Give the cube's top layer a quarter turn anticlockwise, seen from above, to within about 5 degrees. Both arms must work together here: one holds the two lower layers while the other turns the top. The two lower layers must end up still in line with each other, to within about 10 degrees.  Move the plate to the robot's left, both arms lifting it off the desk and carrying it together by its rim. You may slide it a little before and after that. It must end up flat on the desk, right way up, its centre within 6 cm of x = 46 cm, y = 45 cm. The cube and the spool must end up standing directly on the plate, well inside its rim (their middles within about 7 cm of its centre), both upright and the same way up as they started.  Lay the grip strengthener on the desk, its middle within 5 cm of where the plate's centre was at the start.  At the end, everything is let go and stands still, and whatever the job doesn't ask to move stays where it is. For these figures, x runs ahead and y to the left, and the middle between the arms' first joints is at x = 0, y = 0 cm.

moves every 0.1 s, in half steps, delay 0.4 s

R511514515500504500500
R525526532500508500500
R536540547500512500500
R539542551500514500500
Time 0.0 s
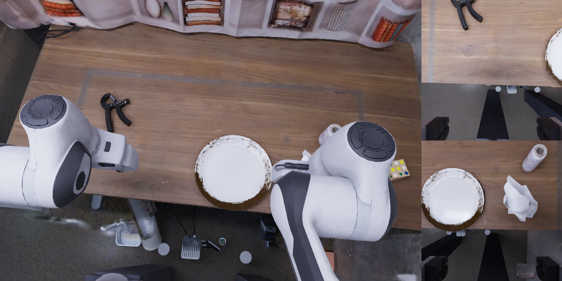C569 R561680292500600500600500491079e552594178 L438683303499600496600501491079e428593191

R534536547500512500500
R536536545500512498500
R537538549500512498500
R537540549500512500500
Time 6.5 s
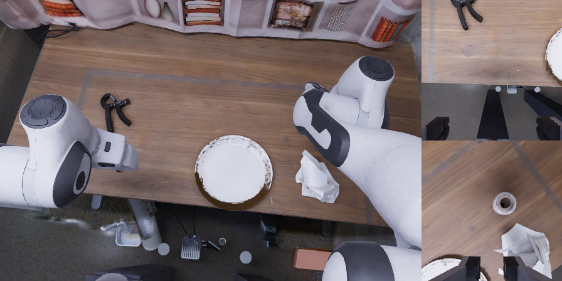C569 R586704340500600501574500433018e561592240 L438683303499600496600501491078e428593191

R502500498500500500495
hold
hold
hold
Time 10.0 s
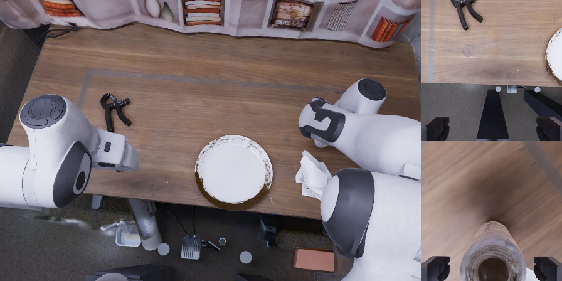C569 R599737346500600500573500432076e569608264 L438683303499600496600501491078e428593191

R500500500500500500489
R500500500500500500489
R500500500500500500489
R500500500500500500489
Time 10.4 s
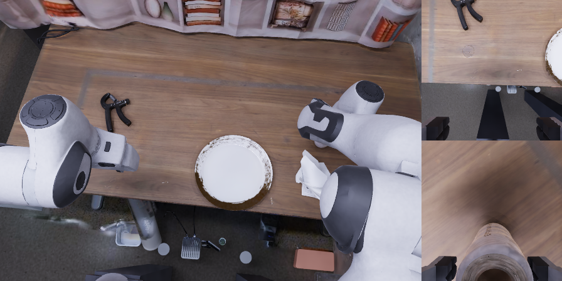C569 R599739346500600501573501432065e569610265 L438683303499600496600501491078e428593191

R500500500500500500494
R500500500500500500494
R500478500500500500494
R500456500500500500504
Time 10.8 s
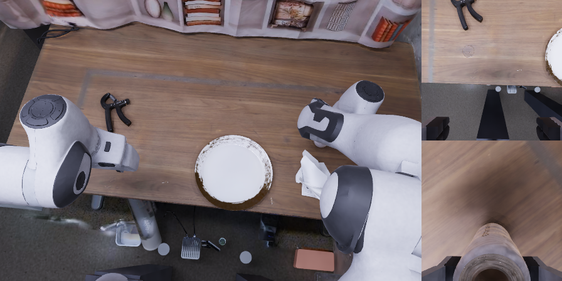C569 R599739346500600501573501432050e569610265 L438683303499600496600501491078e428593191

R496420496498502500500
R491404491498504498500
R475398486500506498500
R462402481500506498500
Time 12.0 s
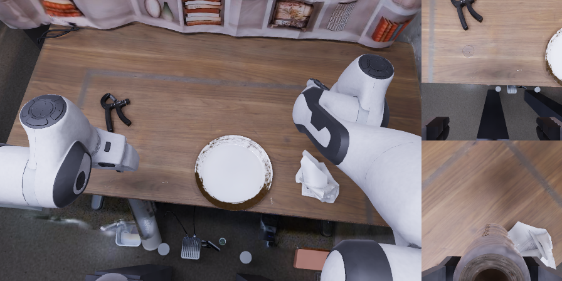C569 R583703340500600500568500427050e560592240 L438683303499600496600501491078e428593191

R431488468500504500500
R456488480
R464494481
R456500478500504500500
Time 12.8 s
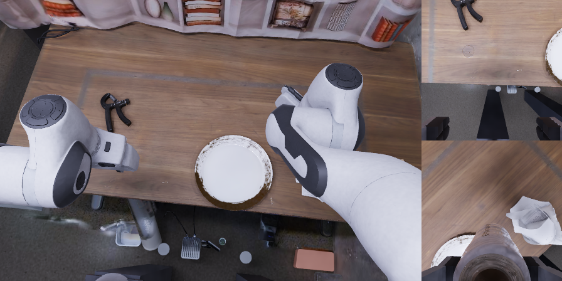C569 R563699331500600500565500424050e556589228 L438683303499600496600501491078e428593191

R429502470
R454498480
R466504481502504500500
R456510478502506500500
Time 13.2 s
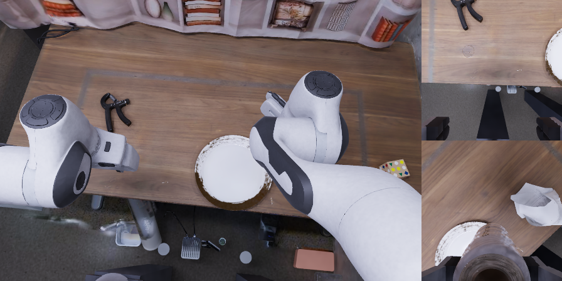C569 R553699326500600500564500423050e555588224 L438683303499600496600501491078e428593191

R429514470
R456506480
R468512485500504500500
R460522482500506500500
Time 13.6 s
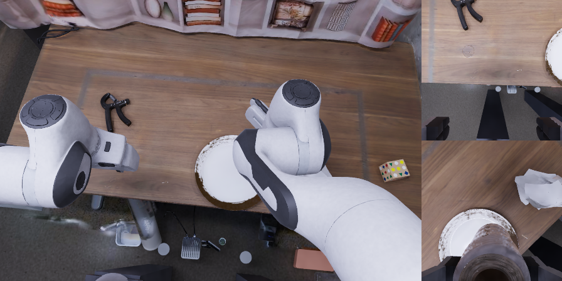C569 R543700322500600500562500422050e553587221 L438683303499600496600501491078e428593191

R433532472
R458522484502504500500
R475526490
R471540489500504500500
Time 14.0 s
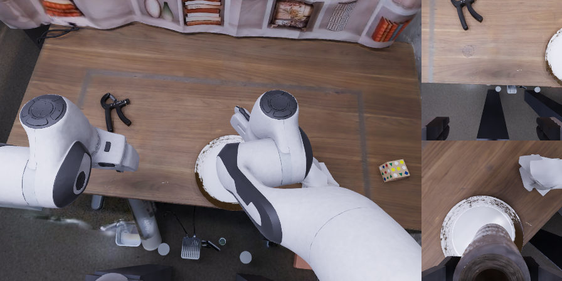C569 R533702317500600500560500420050e552587220 L438683303499600496600501491078e428593191

R450558480500504500500
R469534489
R488534497502504500500
R488548495
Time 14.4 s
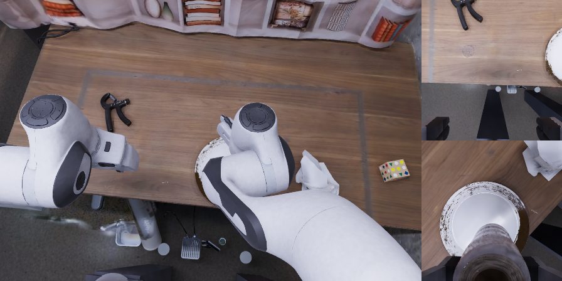C569 R525707314501600500559500419050e550588221 L438683303499600496600501491078e428593191

R477570490500504500500
R484546495
R496530502
R498528502502502500500
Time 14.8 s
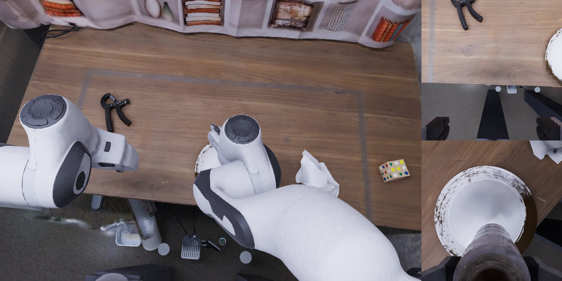C569 R518717311500600500557500417050e548589229 L438683303499600496600501491078e428593191

R496542498
R496536500
R498522502502502498500
R498508502
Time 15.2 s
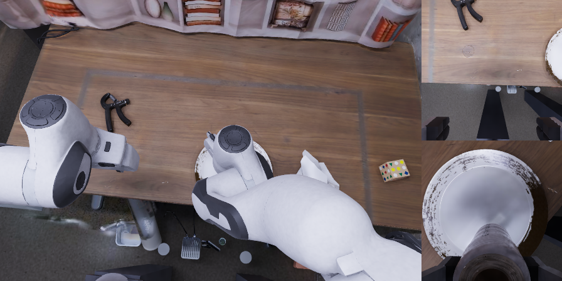C569 R515726310500600500555500417050e546592237 L438683303499600496600501491078e428593191

R498510502
R500512502
R500516502
R498516502
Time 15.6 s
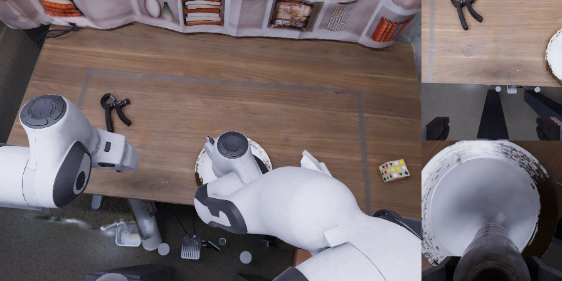C569 R515733309500600500554500416050e545594243 L438683303499600496600501491078e428593191

R498514502
R500512502
R500506502
hold
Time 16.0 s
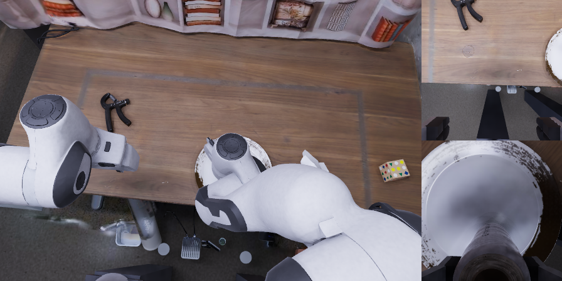C569 R515736309501600500554500416050e545596246 L438683303499600496600501491078e428593191

hold
hold
hold
R500498500500500500529
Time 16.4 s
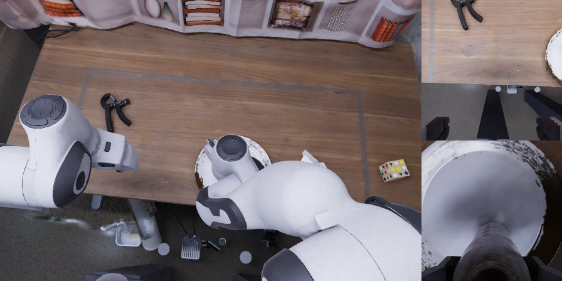C569 R515738309501600500554500416050e544597248 L438683303499600496600501491078e428593191

R500498500500500500529
R500494500500500500522
R500492498
R500466498
R500444498
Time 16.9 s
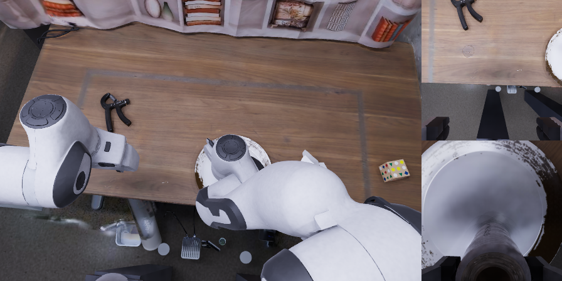C569 R515738310501600501554500416067e544596248 L438683303499600496600501491078e428593191

R526422500500504500500
R552420499498508500500
R572452499498508502500
R570482500498506502500
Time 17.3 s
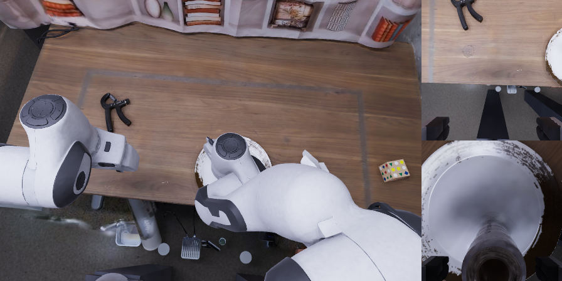C569 R514734310501600501554500416079e545595244 L438683303499600496600501491078e428593191

R568504500500504500500
R544502502
R544498502502502500500
R556500501500504502500
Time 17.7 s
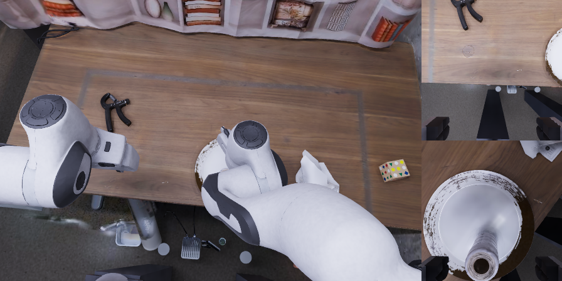C569 R525720310501600500549500413079e549589230 L438683303499600496600501491078e428593191

R579502503500504502500
R551500503
R540500502500502500500
R552502501500504500500
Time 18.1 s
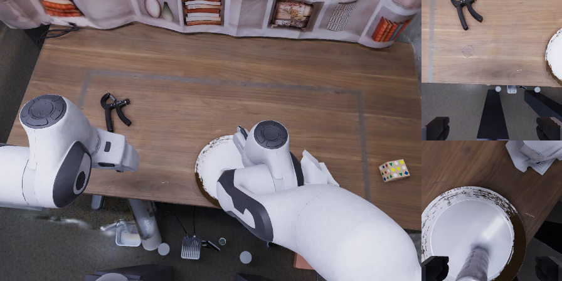C569 R536720311501600500547500412079e551589229 L438683303499600496600501491078e428593191

R579502503500506500500
R550502501
R540502502500502500500
R553502503
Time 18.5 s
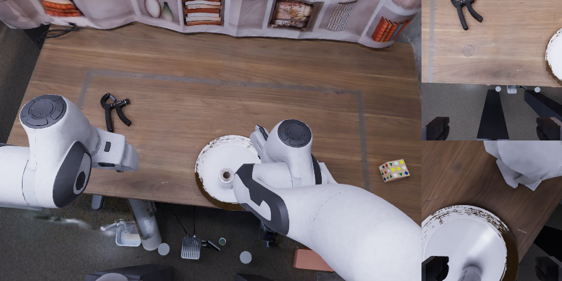C569 R546720311500600500545500411079e553589228 L438683303499600496600501491078e428593191

R579502505500504500500
R553504503
R541504504500502500500
R553502505500504500500
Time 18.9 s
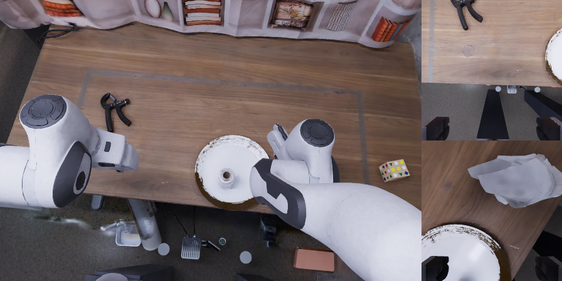C569 R557720312500600500542500409079e555589228 L438683303499600496600501491078e428593191

R579502505500506500500
R553504503
R541504504
R553502505500502500500
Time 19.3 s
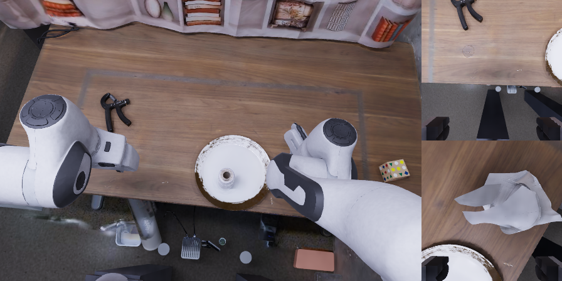C569 R571721312500600500539500408079e558589230 L438683303499600496600501491078e428593191

R579502505500506500500
R551504503
R539504504
R553502505500504500500
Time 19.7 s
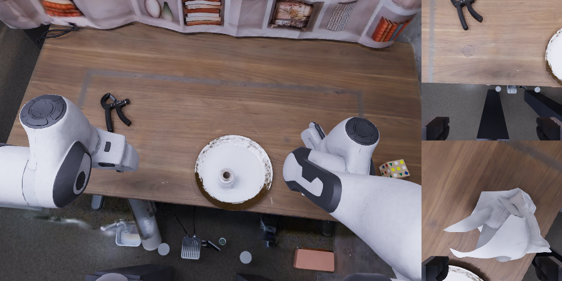C569 R583721313501600501537500407079e560590232 L438683303499600496600501491078e428593191

R581502505500506500500
R551504503
R539504504500502502500
R551504505500504502500
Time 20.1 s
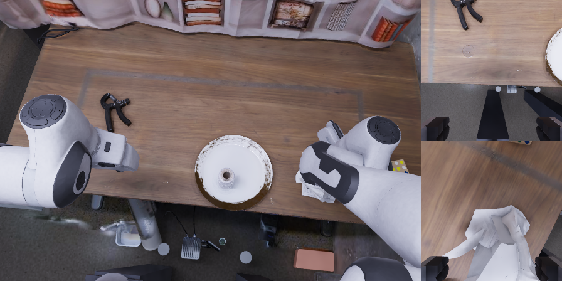C569 R594721313501600501534500406079e563591234 L438683303499600496600501491078e428593191

R579504505
R553504503498502500500
R543502506500504500500
R553502505
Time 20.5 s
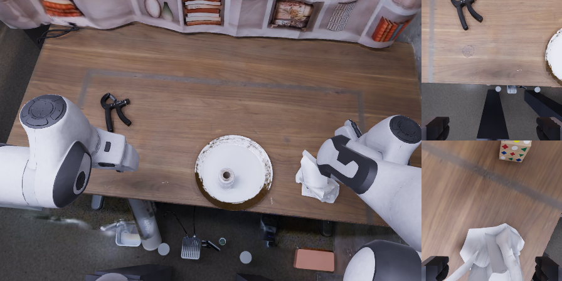C569 R606721314501600501531500405079e566592237 L438683303499600496600501491078e428593191

R577504505500504502500
R551506503
R543504506500504502500
R553504505
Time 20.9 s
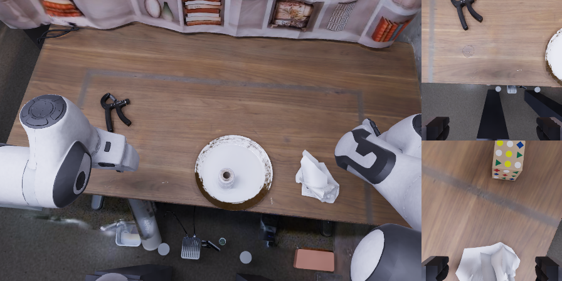C569 R616721315501600500529500404079e569594240 L438683303499600496600501491078e428593191

R577506503500506500500
R551506503
R539516506500502500500
R545526506500504502500
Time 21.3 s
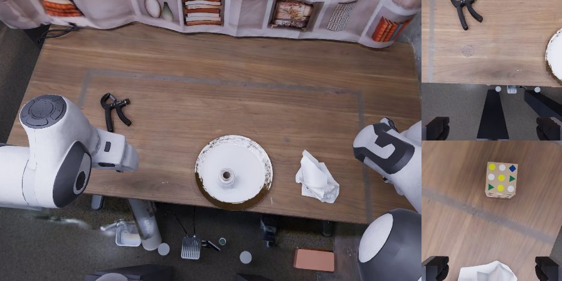C569 R630721315501600501526500403079e573596244 L438683303499600496600501491078e428593191

R561532504500506500500
R549526504
R521522506500502502500
R510526503
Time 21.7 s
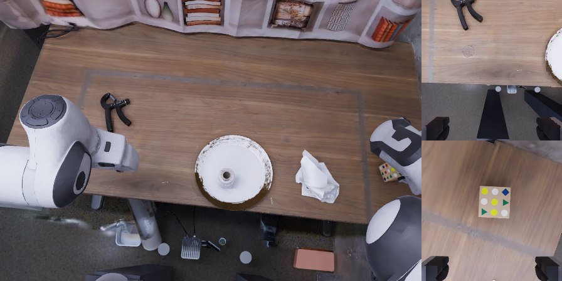C569 R641723316501600500523500403079e577599248 L438683303499600496600501491078e428593191

R510532501
R508526503502502500500
R504518504
R506514501
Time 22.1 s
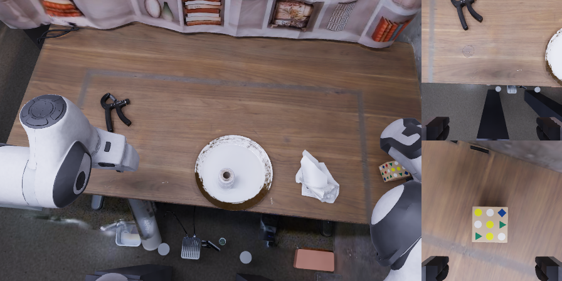C569 R649728316501600500520500402079e582604253 L438683303499600496600501491078e428593191

R506516501
R506518501500502500500
R506518501
R504512502
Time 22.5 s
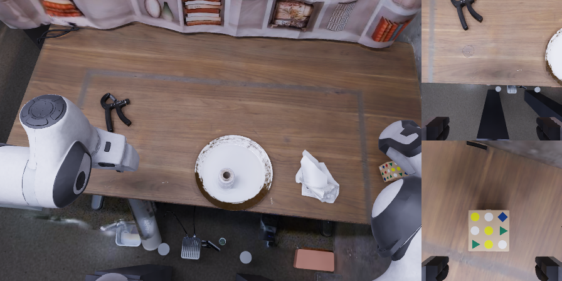C569 R650732316500600500519500402079e584607255 L438683303499600496600501491078e428593191

R502506502
hold
hold
hold
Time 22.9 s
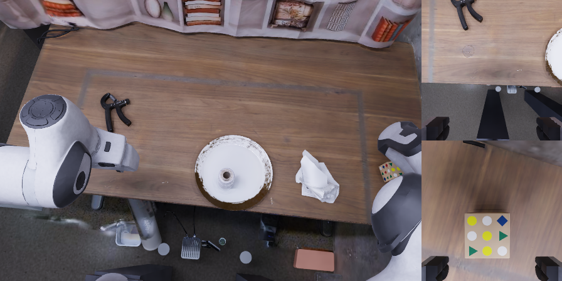C569 R651735316501600499518499402079e585608257 L438683303499600496600501491078e428593191

R511518507
R521534512
R519546512
R509546507
R498528502
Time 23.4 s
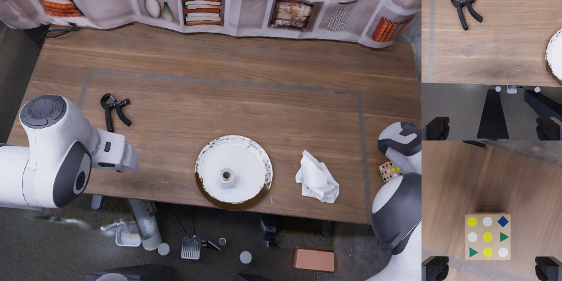C569 R651735316501600500518500402079e585609257 L438683303499600496600501491078e428593191

R500514500
R502504500
hold
R498502502500500500494
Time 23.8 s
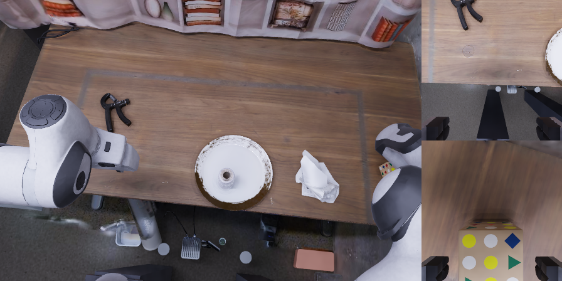C569 R654744318501600500518500402079e589615261 L438683303499600496600501491078e428593191

R498502502500500500494
R500502502500500500489
R500502500500500500489
R500500500500500500489
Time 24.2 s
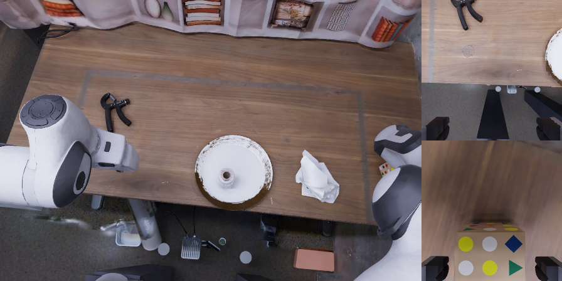C569 R654745318501600500518500402076e590615262 L438683303499600496600501491078e428593191

R498496498500500500489
R498496498500500500494
R500496498500500500489
R498496498500500500494
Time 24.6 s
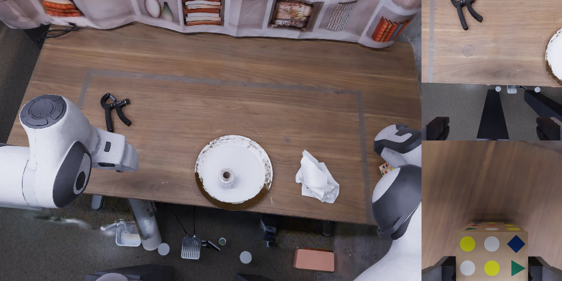C569 R654745318501600500518500402056e590616262 L438683303499600496600501491078e428593191

R498498498500500500494
R498474498500500500494 L517502507504508498500
R498450498500500502504 L533504513506514495500
R490428497499500508500 L548510520507520491500
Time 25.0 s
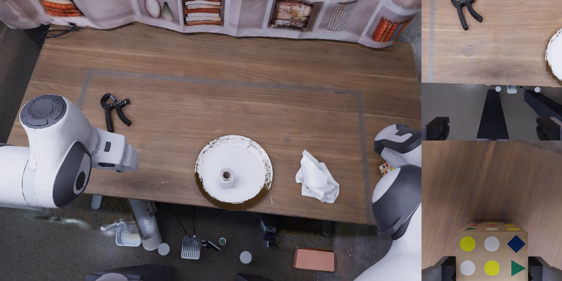C569 R654745318501600500518500402056e590615262 L438683303499600496600501491078e428593191

R484426497497500514500 L550512521507522491500
R484438499495500514500 L546510522507518491500
R470448505497500514500 L544506520507518491500
R455454508497500516500 L544506522507520491500
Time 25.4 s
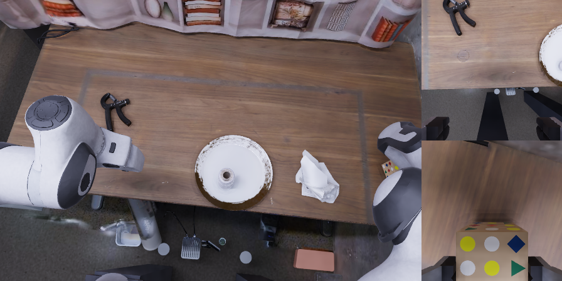C569 R654739318499600501518501402056e588612259 L442683304501600499599499484078e427593192

R441452509497502516500 L548508522507520491500
R466470503497502510500 L529506513504512496500
R462480503497500510500 L527506514504512496500
R446488505497500512500 L536504517507518493500
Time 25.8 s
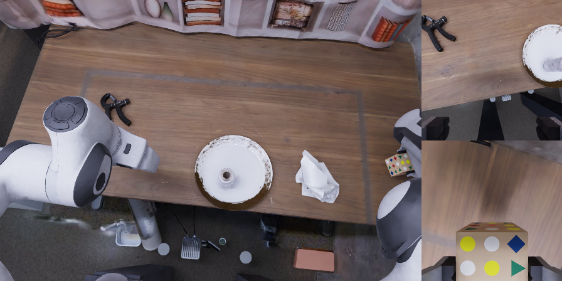C569 R649726319489599499518501402056e585606254 L452685308507600504595495469078e425591197

R427476513497500514500 L552508521507520491500
R454478506499502508500 L531508513503512494500
R458486504499502508500 L526506516503512494500
R448492507499500512500 L536504519507518493500
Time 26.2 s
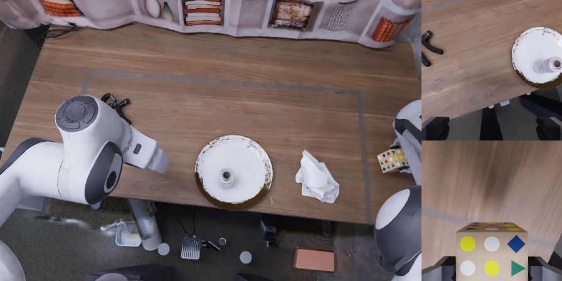C569 R640720320480598497517500401056e582603251 L459686311511599507590493457078e424590201

R425486513497500514500 L552508521507520491500
R452486506499500508500 L532508515503512494500
R458488502499500508500 L525506514505512493500
R446488505497502512500 L536504517507518493500
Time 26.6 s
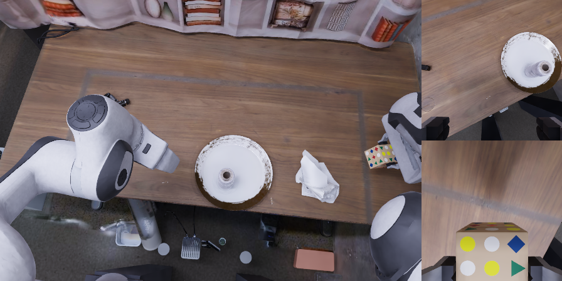C569 R629717322472596496516501401056e579600249 L466687314517598509584491447078e424589206

R425484513497500514500 L552510519507520491500
R455488508499500506500 L532508517504512496500
R458490504499502508500 L528504516505512493500
R446488505497502512500 L536502515507518493500
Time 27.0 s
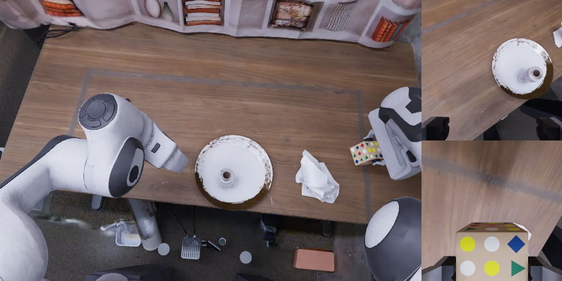C569 R618715324465593495516501401056e577599248 L474688317522597511577490437078e424588212

R425484511497500514500 L550510520507520491500
R455488508499500506500 L530510517504510496500
R460490504499502508500 L530506517503512494500
R448488505497502512500 L536502517507518493500
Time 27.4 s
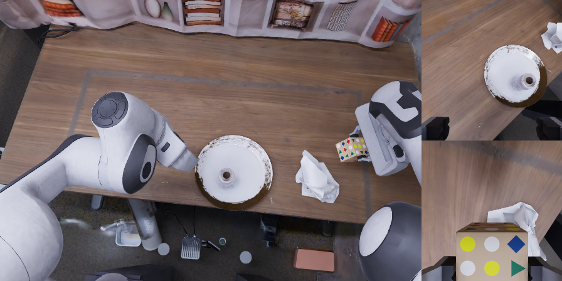C569 R606712326457590494515501401056e574598247 L482689320528595513568490427078e426587218

R423484511497500514500 L552508521507520491500
R453488508499500506500 L532510515504512496500
R458490504499502506500 L528506516503512494500
R450488505497502510500 L534502517507518493500
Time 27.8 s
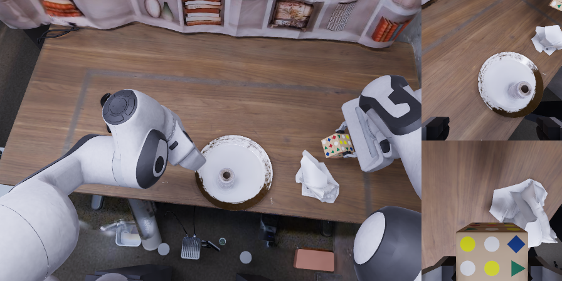C569 R595710328451587493515501401056e572597246 L489690323533593513559490420078e429587224

R425484511497500514500 L552508521507520491500
R453488508499500508500 L534510517504510496500
R460490504499502508500 L528506516505512493500
R448488505497502512500 L534504515507518493500
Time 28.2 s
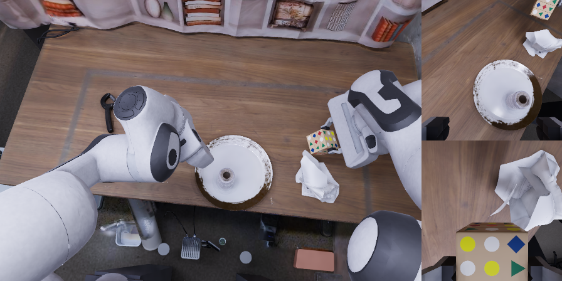C569 R584708330445583493514501401056e570596246 L497691326539591512548491413078e432587230

R425482511497500514500 L550508520507520491500
R453488508499500506500 L534510517504512496500
R460488506499500508500 L532508515503512494500
R448488507499502512500 L539510514507518493500
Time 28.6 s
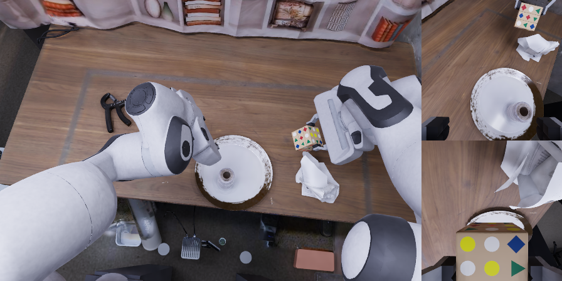C569 R573706332438578492514501401056e568596245 L504692329544589512538494408078e437588235

R425486511497500514500 L554516523507520491500
R454492506499500506500 L536514517504512496500
R460496506497500508500 L527516512502508496500
R449498509497502514500 L529522509504508496500
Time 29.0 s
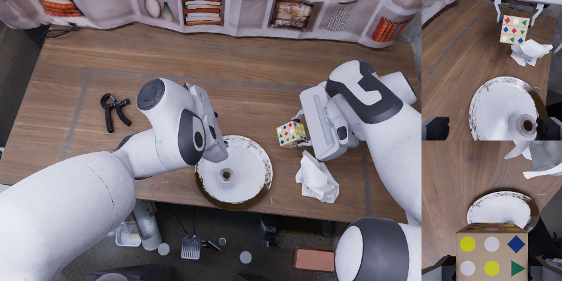C569 R563704334434574491514501401056e567596246 L511694332548587510528496404078e441589239

R423500513498500518500 L543534512504510496500
R453502510499500508500 L529524511504506498500
R476520506499502508500 L523522508
R484534503497502512500 L521528506
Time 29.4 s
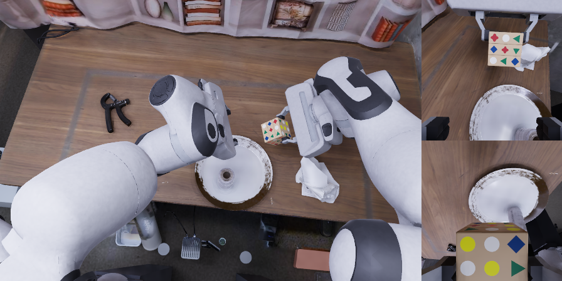C569 R550701336427568490513500401056e565596246 L520697335553584508517498401078e448592245

R474544504497500516500 L529540505
R482528506499500510500 L521528508
R494502505 L514516505
R500492500 L510514503
